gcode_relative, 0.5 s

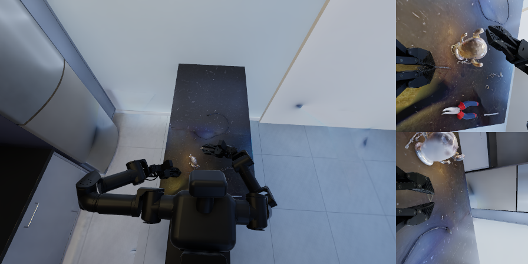R 463 11 56, 31 84 -44, 94 -35 0, 19. L 269 166 49, 21 -65 -73, -95 -32 1, 1. Camera -88 28 1307, 48 2 -88, 6 -100 1

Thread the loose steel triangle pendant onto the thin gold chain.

T1 G91 G1 X0.0 Y0.0 Z0.0 A0.0 B0.0 C0.0 S14.3
T2 G91 G1 X54.3 Y19.7 Z55.9 A6.3 B2.2 C-10.8 S0.0
